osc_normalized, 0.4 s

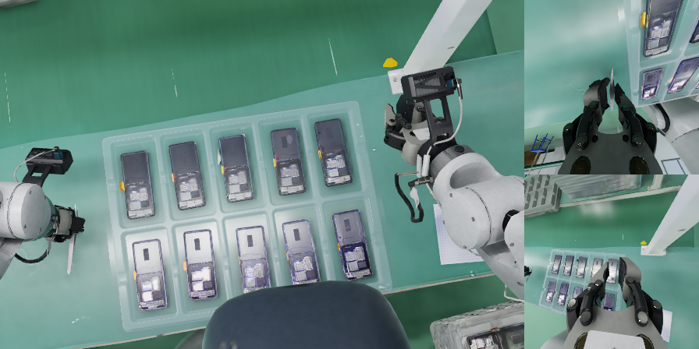R 439 -203 260, 74 29 -60, 20 -96 -22, 16. L 321 342 81, -2 -10 -99, -16 -98 10, 8. Camera 196 19 1205, 17 -1 -99, -8 -100 0

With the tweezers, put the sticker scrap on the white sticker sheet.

[-0.035, 0.065, -0.015, 0.077, 0.037, 0.029, 0.74, 0.061, -0.149, 0.233, -0.139, 0.042, 0.162, 1.00]
